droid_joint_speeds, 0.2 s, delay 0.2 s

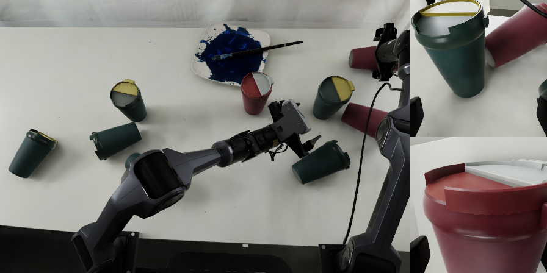R joints -23 151 -141 6 53 74, 613 -456 48, 51 -7 -86, -86 0 -51, 94. L joints -54 131 -85 14 -18 -8, 356 -207 96, 50 -76 -41, -86 -49 -13, 99. Camera -2 -13 843, 38 10 -92, 6 -99 -8

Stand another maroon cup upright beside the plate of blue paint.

[-0.01, 0.01, -0.02, 0.03, 0.01, -0.04, 0.17, 0.11, -0.64, 0.55, 0.02, 0.82, 0.29, 0.00]
